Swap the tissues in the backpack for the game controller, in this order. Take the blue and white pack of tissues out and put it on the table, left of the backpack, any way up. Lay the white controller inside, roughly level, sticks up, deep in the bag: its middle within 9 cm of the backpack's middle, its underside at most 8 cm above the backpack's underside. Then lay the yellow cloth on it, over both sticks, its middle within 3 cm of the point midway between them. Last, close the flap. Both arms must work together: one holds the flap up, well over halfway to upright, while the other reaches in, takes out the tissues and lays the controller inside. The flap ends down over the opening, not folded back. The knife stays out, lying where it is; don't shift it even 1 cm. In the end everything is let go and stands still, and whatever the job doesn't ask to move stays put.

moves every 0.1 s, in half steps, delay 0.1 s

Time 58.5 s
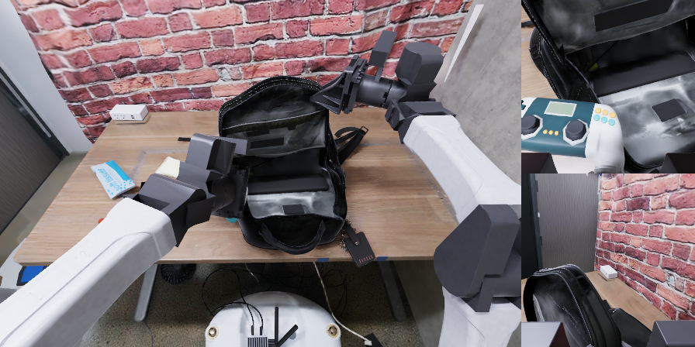C547 R528573382413500550550493587022 L485612332516570570597499478026

L536458513510472503490
L536460520511474501490
L541462523511476501490
L552464530512478503490
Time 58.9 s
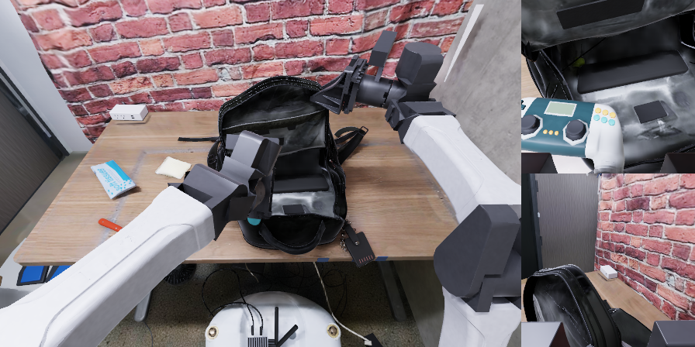C547 R528573382413500550550493587022 L494611331510572569599501485026

L546466525514482502490
L539468520513484500490
L525466521513484500490
L523462525516484500490
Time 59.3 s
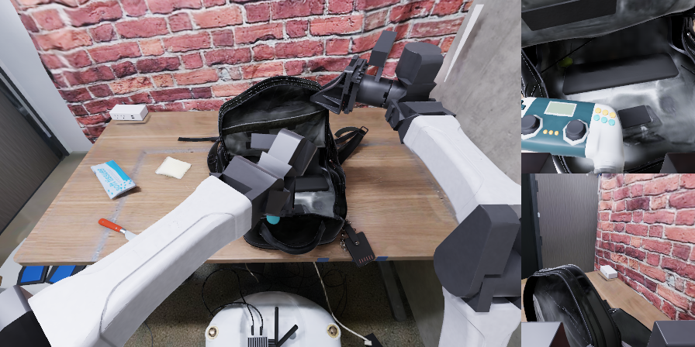C547 R528573382413500550550493587022 L505613331508573568599501488026

L518464526516486500490
L516464523514486502490
L515464522514488502490
L510464523516490500490
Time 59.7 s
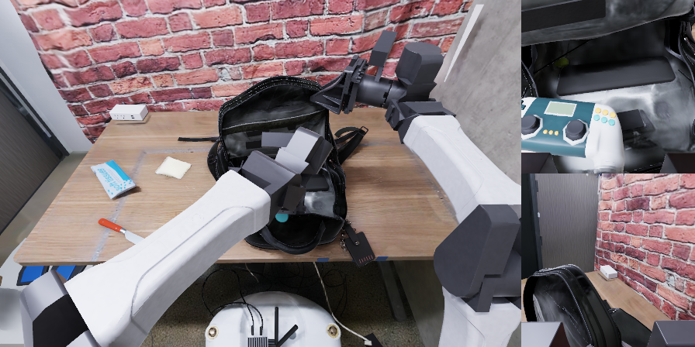C547 R528573382413500550550493587022 L509613332505573568600501491026

L506464521516490500490
L505464522514490502490
L509464524514490502490
L506464523516492500490
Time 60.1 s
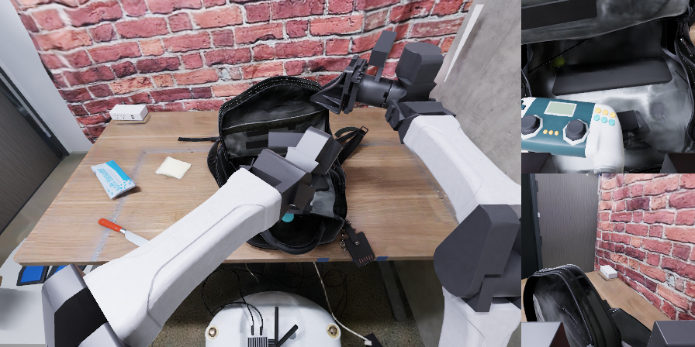C547 R528573382413500550550493587022 L512613333504573568600501492026

L498464520516492500490
L492464519516492500490
L491464520516492500490
L492464519514492502490
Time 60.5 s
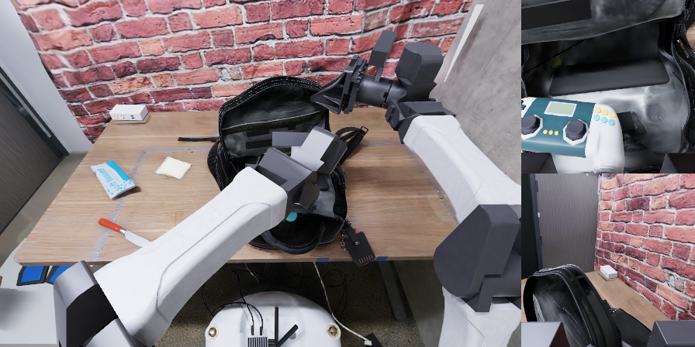C547 R528573382413500550550493587022 L513613333504573568600501493026

L492464519514492502490
L492462519516494500490
L493464521516494500490
L493464521516494500490
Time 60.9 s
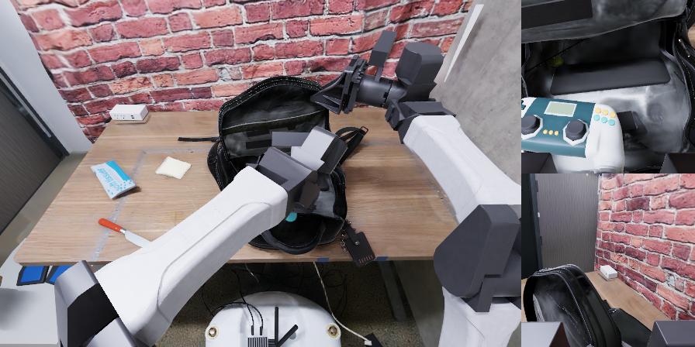C547 R528573382413500550550493587022 L513613333503574568600501493026

L493464521516494500490
L493464521516494500490
L493464521516494500490
L495464519514494499490
L497468515512496498490
L499478511509498498490
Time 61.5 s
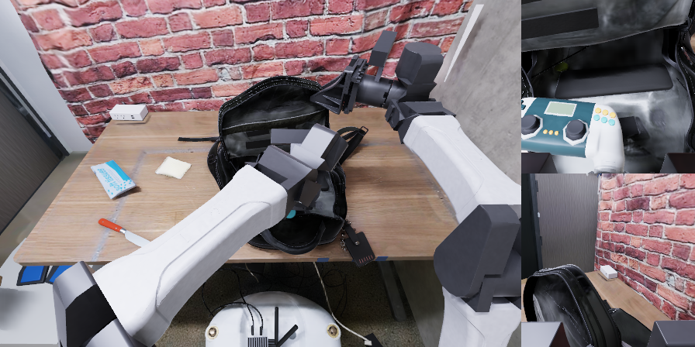C547 R528573382413500550550493587022 L512610334501571571600502496026

L501486507507500499490
L501488507
L502488506
L501488504
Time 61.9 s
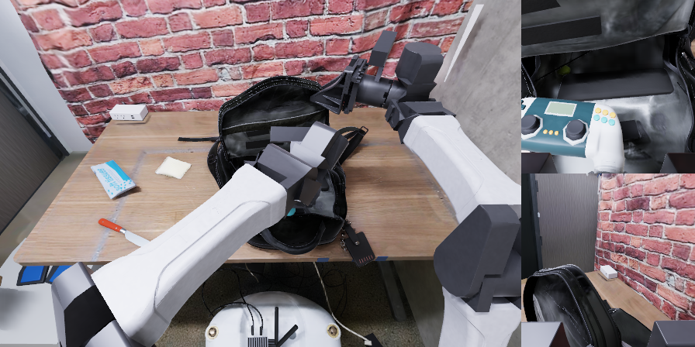C547 R528573382413500550550493587022 L511610335501570571600503496026

L501488504
L502488506
L501488504
L501488504
L501488504
L501488504
L501488504
L501490504
L501492502
L500494500
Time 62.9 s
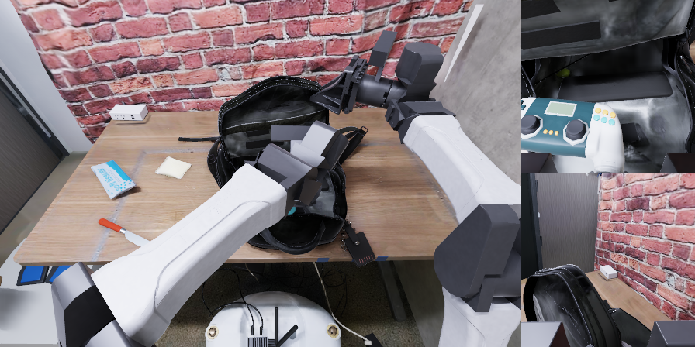C547 R528573382413500550550493587022 L512609336501569572600502496026

L499494498
L498496497
L498496497
L526498507
L554502516497504500490
L565506520
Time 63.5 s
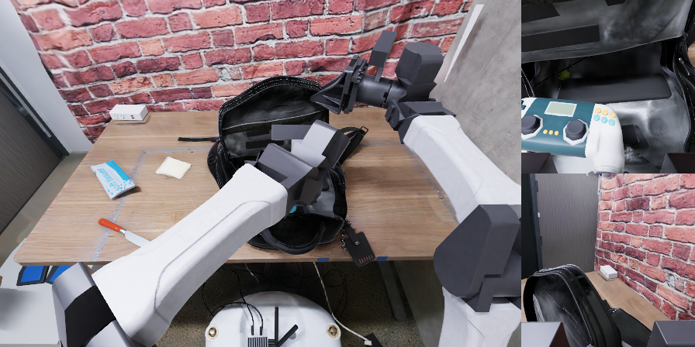C547 R528573382413500550550493587022 L515607337502568574600502496026

L571526522494506502490
L565544517489506506490
L547544514488502507490
L531554519491504507490
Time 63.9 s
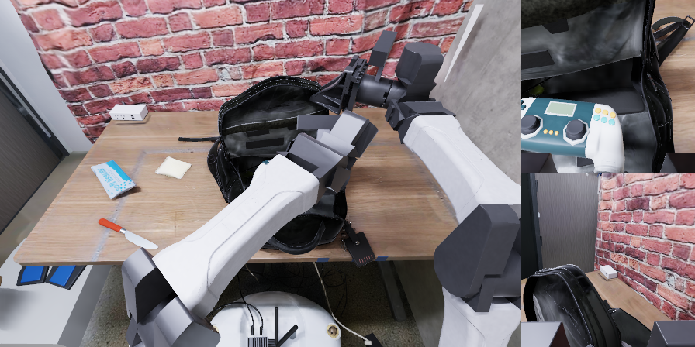C547 R528573382413500550550493587022 L528609343506566575600500492026

L516562523492504506490
L507574538497506505490
L508584552501508502490
L505594565504510499490
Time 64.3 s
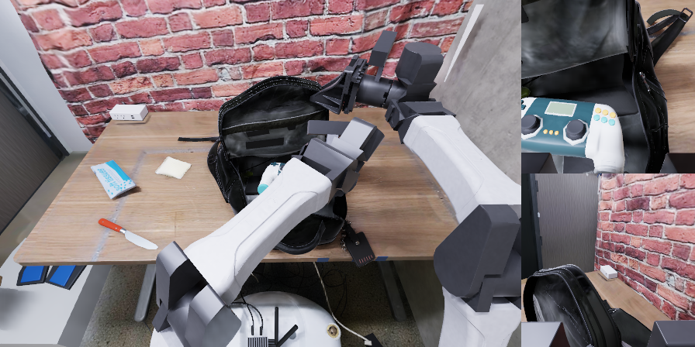C547 R528573382413500550550493587022 L531616347506566575599502490026

L505594570504512499490
L510560554505510496490
L517550550508512494490
L518548542508512494490
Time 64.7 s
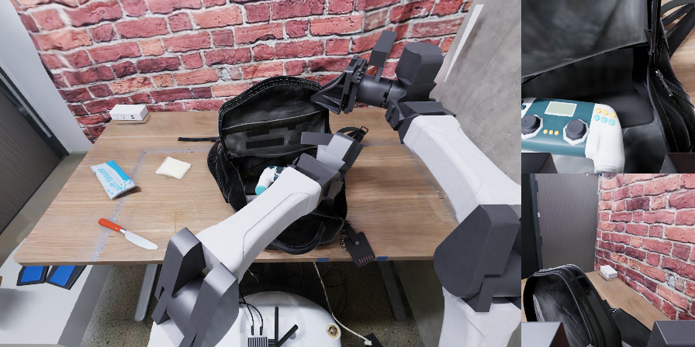C547 R528573382413500550550493587022 L528626355506565576599504489026

L517554540505512493490
L516544526502510496490
L507544528502508496490
L500544526503506498490
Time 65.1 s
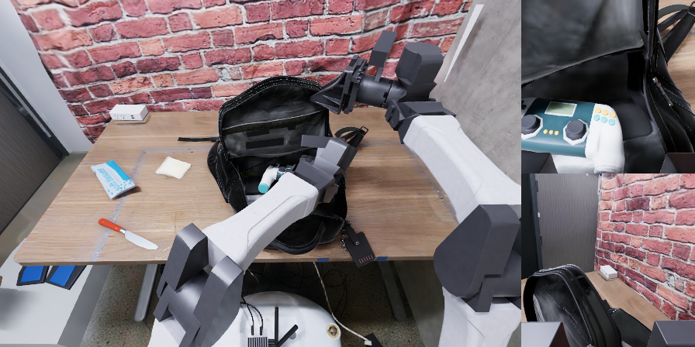C547 R528573382413500550550493587022 L530630359509561579599503486026

L499546524503506498490
L499540518500506497490
L501532517502506496490
L502530519503506495490
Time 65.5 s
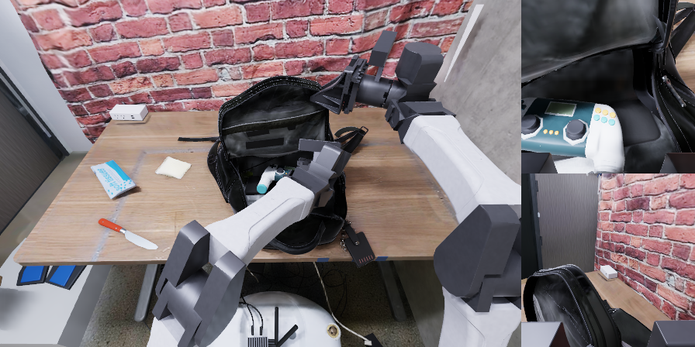C547 R528573382413500550550493587022 L529634362510559580599503486026

L501534517503506495490
L497532515503506498490
L498522514502506496490
L497520510500506497490
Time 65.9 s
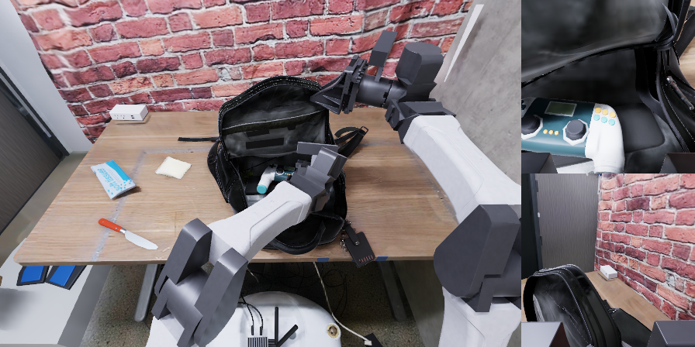C547 R528573382413500550550493587022 L529637364511556582599503485026

L498518504499506498490
L498518501496506498490
L497516500494506499490
L497516500494506499490
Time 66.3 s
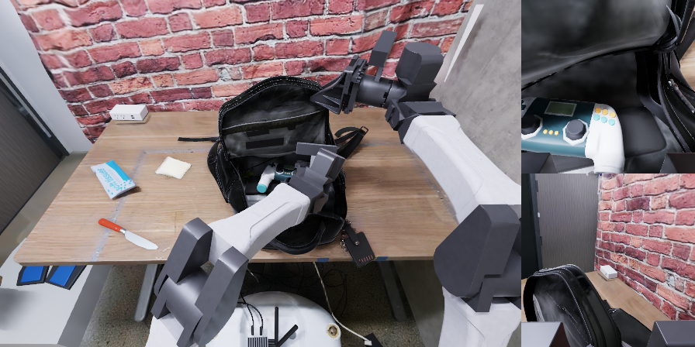C547 R528573382413500550550493587022 L529637364511555583599503485026

L497516500494506499490
L497516500494504499490
L497516500494504499490
L499516498494504499490
L497516500494504499490
L497516500494504499490
L499516498494504499490
L499516498494504499490
L497516500494504499490
L497516500494504499490
L497516500494504499490
L499516498494504499490
L499516498494504499490
L497516500494504499490
L499516498494504499490
L499516498494504499490
L499516498494504499490
L499516498494504499490
L499516498494504499490
L499516498494504499490
L499516496
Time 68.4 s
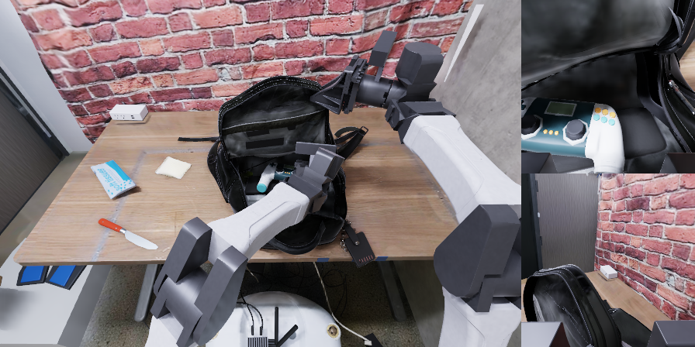C547 R528573382413500550550493587022 L529637365512555582599501484026

L498516494
L498516494
L499516493
L499512496497502502527
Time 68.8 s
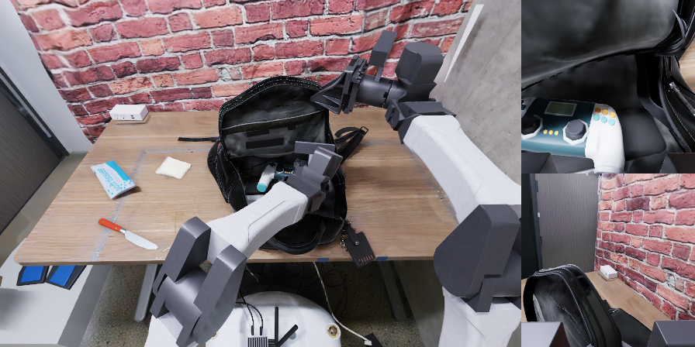C547 R528573382413500550550493587022 L529637365513555582599501484026

L499508496497502502527
L499482483495502504526
L496458470494502502505
L491434453
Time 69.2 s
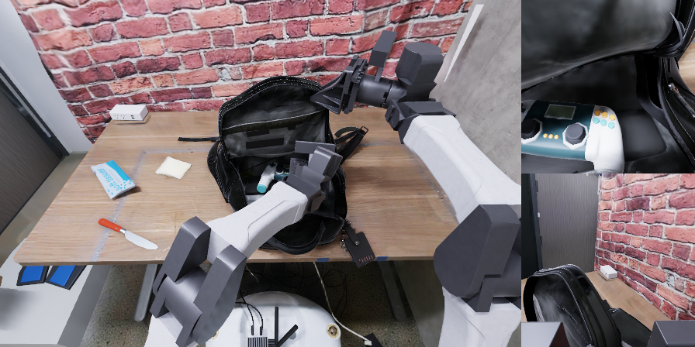C547 R528573382413500550550493587022 L529636365513555582599502483053

L487410439496500501500
L475398423
L468404405498496501500
L458428396495496504500
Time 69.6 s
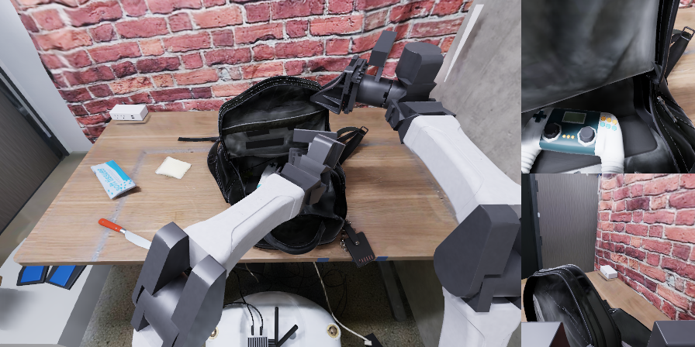C547 R528573382413500550550493587022 L526619358515552584598500482051

L451448396492494506500
L436472413489492506522
L423486426491490507522
L430498441492490506512
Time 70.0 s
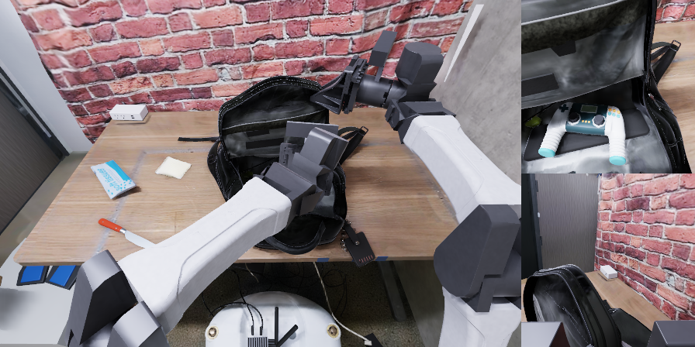C547 R528573382413500550550493587022 L519608346515551585599500483076

L421508453494490505500
L413512465495488504500
L399512470497488502500
L429504482498490501500
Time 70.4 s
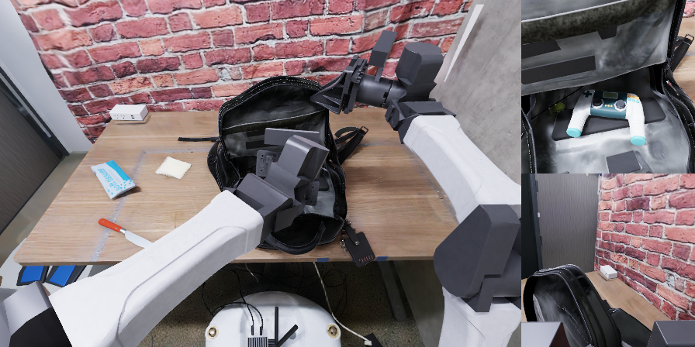C547 R528573382413500550550493587022 L506608340509552585599502488074

L435498483502494499500
L435500483502496499500
L419510472500496500500
L438508480
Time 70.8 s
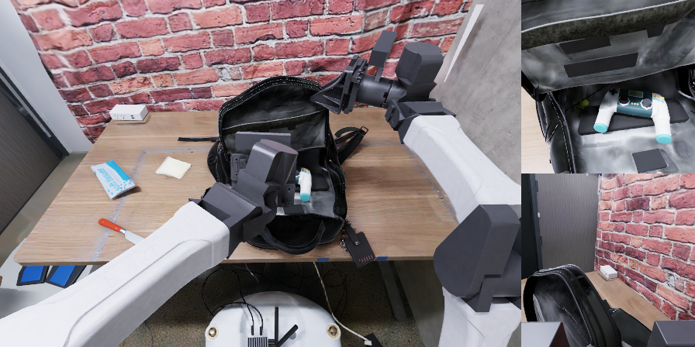C547 R528573382413500550550493587022 L494607339505550587600502493074

L440508486500496500500
L440512492499496498500
L424520489497494500500
L441518491
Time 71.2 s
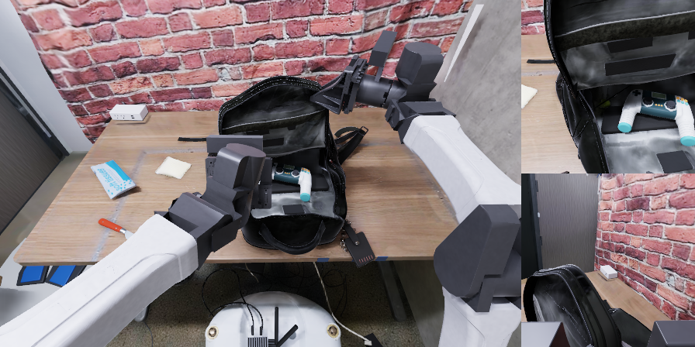C547 R528573382413500550550493586022 L482606339501548588600502498074

L445518495497496500500
L444522501496494498500
L430530502496492498500
L443526499494492499500
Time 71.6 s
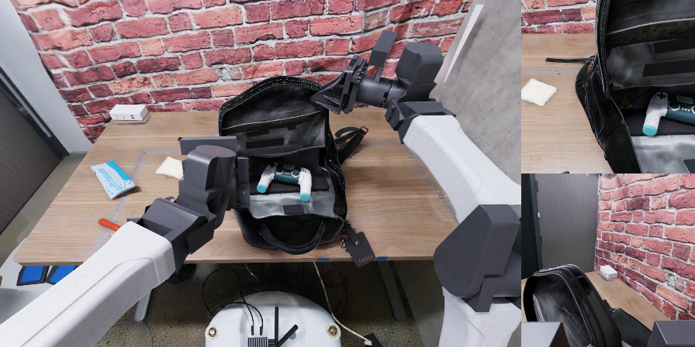C547 R528573382413500550550493586022 L471607340495547588600501504074

L448526506496492498500
L450524514495492497500
L442530520495492497500
L437540533493488498460
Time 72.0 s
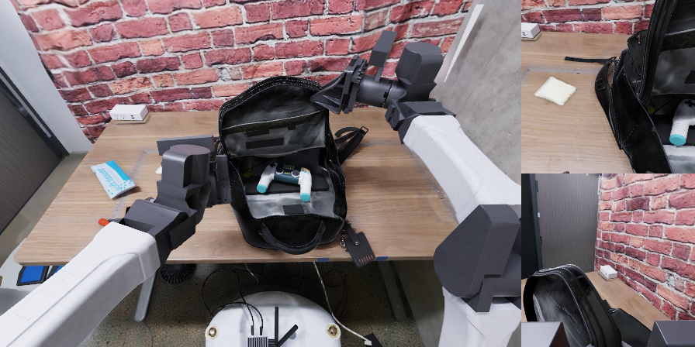C547 R528573382413500550550493586022 L460608344489545588599500512074

L445552544493490498460
L461560547490494497460
L469556558490494497462
L475544568495494497483
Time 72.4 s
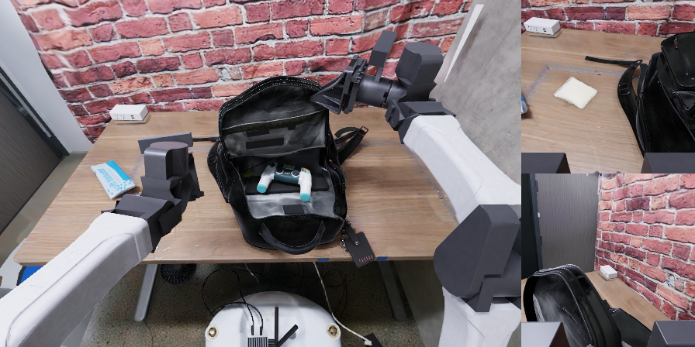C547 R528573382413500550550493586022 L449615351482548586598501520001

L480532580499494496500
L489522557
L488526556499496496500
L486530560498494497500
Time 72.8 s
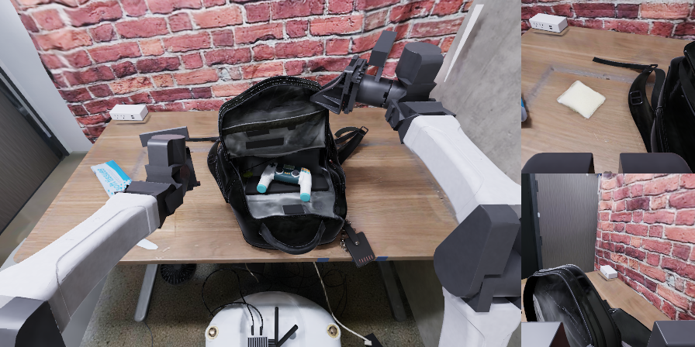C547 R528573382413500550550493586022 L445618361479547586597500524000

L481538576496492495500
L487540554495494497500
L484542551495492497500
L484542557495492497500
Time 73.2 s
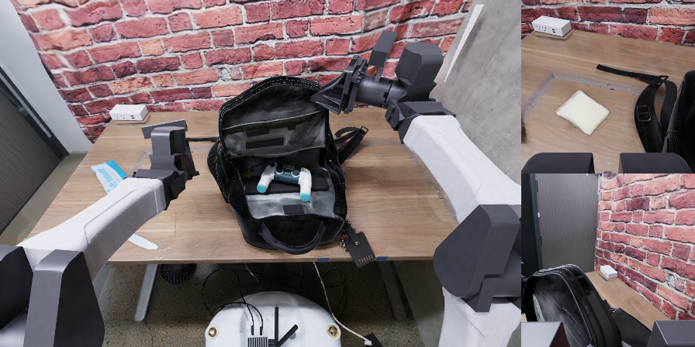C547 R528573382413500550550493586022 L441621372476546585596500528000

L477542574496490495500
L481542553495490497500
L479552547492488496500
L480560549493488495500
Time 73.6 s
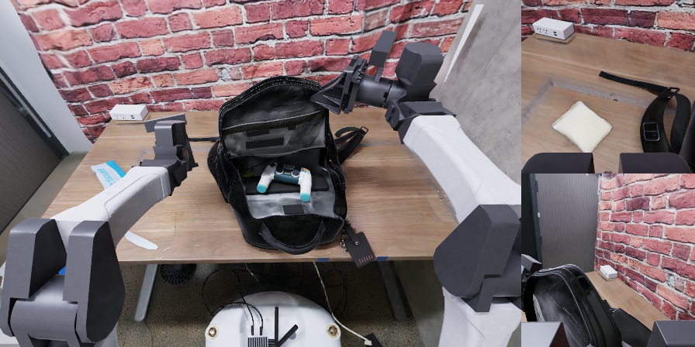C547 R528573382413500550550493586022 L438624383473545585595499531000

L480562555493488495500
L478580543491488495500
L482584532489492496500
L488578527491494495500
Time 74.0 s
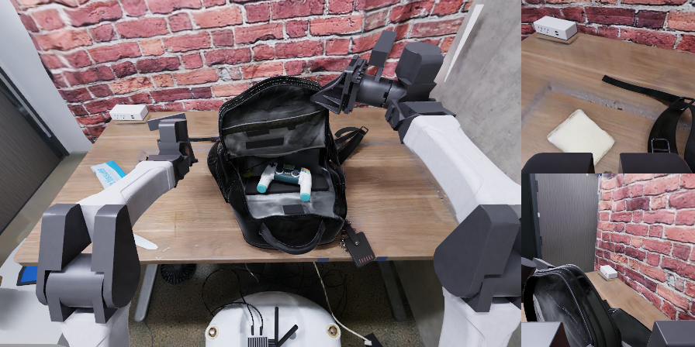C547 R528573382413500550550493586022 L434631392470546584594499534000

L495558517493496495500
L498550514496496495500
L502544512496498495500
L501546514496498495500
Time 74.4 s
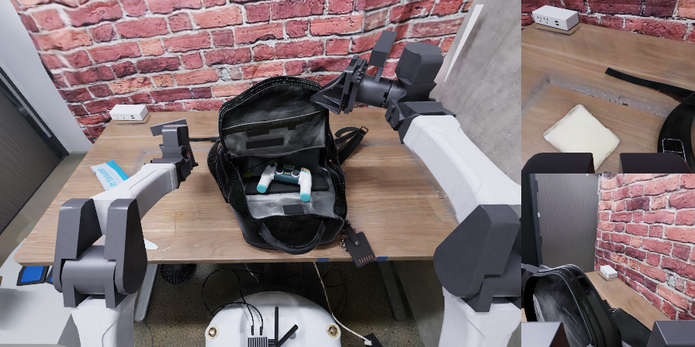C547 R528573382413500550550493586022 L433636394469546583594500535000

L500550510496498495500
L501550507493498495500
L501550504493498495500
L502550506493498495500
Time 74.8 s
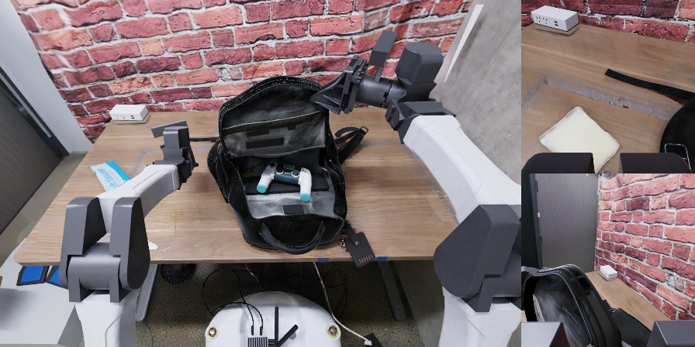C547 R528573382413500550550493586022 L432638396468546583593499536000

L502550506493498495500
L504546505493498495500
L504540502493498495500
L504534499493498495500
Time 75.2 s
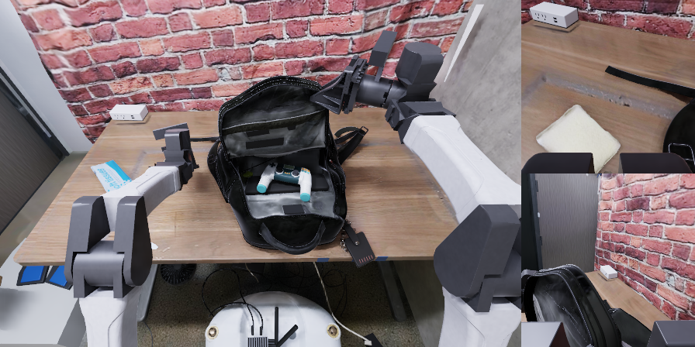C547 R528573382413500550550493586022 L432641397468546583593500536000

L504530499493498495500
L504530499495498494500
L504532499493498495500
L505536496493498495500
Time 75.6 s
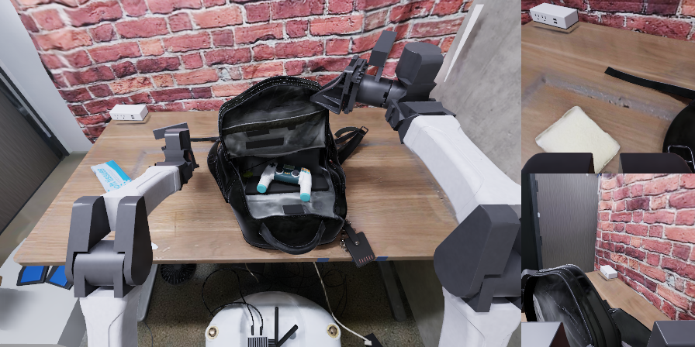C547 R528573382413500550550493586022 L432640397468545583593499536000

L505536496493498495500
L505536496493500495500
L503538495493500495500
L505538493492500496500
L505540493491500495500
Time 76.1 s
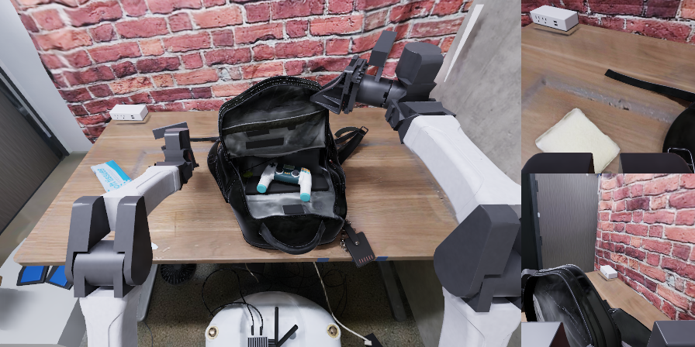C547 R528573382413500550550493586022 L432640398468544584593499536000

L507542492491500495500
L507542492491500495500
L507542492491500495500
L507542492491500495500
L507542492491500495500
L507540492491500495500
L507532492492500496500
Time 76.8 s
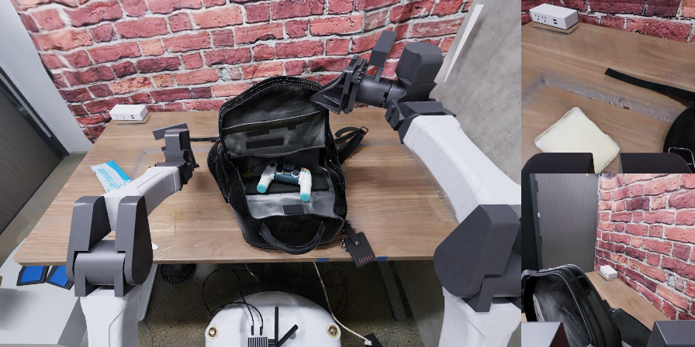C547 R528573382413500550550493586022 L432642398469546583593498536000

L505520493493500498500
L504512492
L504510492
L504510492
L504510492
L504510492
L502510493
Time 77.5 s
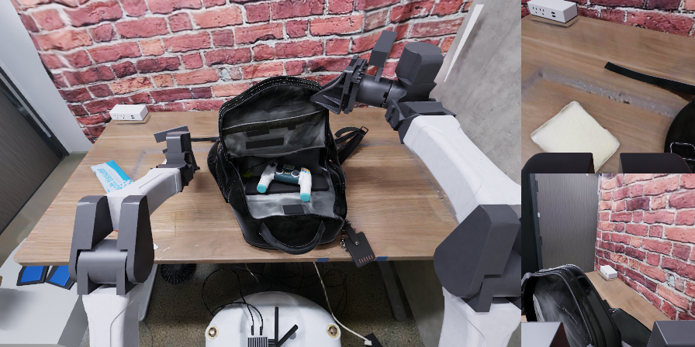C547 R528573382413500550550493586022 L432644397469547583593498536000

L503508495
L503506498
L503504498
hold
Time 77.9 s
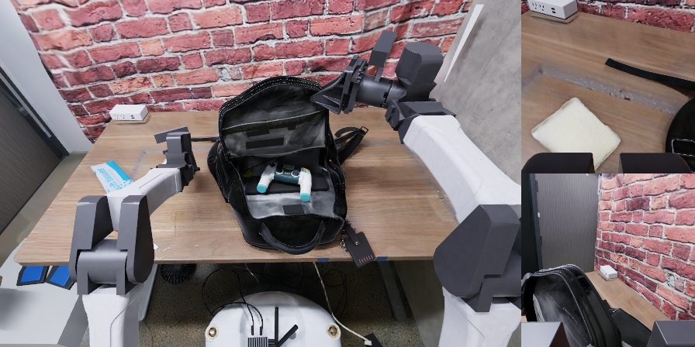C547 R528573382413500550550493586022 L432645397469548582593498536000

hold
L505522491493496501500
L508542484487492503500
L505550483487492503500
L502550486488492504500
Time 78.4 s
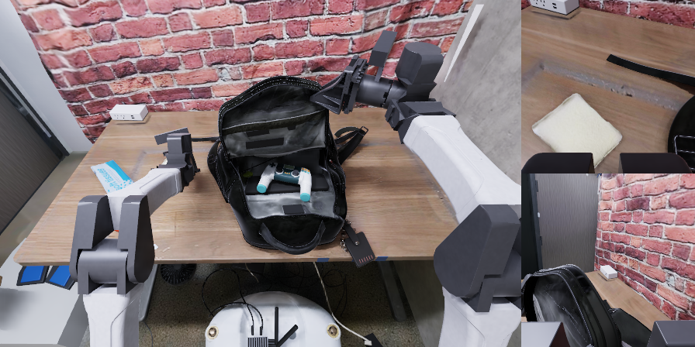C547 R528573382413500550550493586022 L432648395467551579592499538000

L502540493492494503500
L500530497497496502500
L487520503
L476514509502496503500
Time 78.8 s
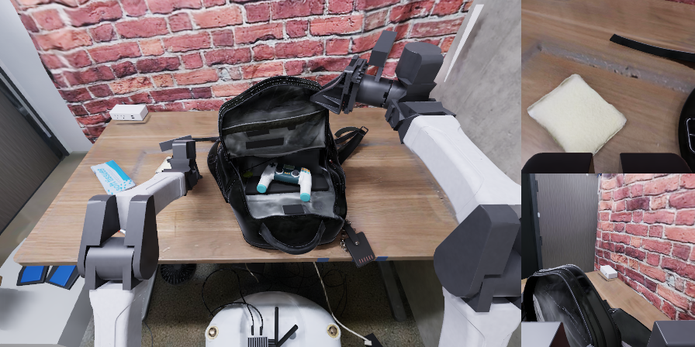C547 R528573382413500550550493586022 L432654394467555577592501539000

L465508507
L457506506
L446506500500498503500
L441508496497498502500
